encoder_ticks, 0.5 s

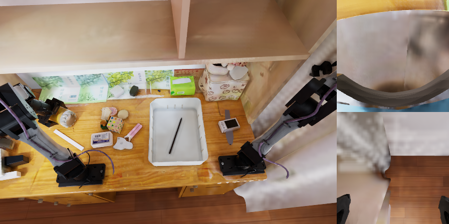R joints -56 109 128 -91 -22 -52, 270 -636 309, 47 -3 -88, -1 -100 3, 90. L joints 36 107 64 -45 19 -24, 293 500 39, 22 -24 -95, 83 -46 31, 82. Camera -202 -12 858, 50 -3 -86, -6 -100 0
1410,3284,3499,1014,1797,1452,90,2463,3263,2778,1531,2259,1775,82

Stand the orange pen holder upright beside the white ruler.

1410,3284,3499,1014,1797,1452,90,2480,3149,2711,1614,2320,1862,77
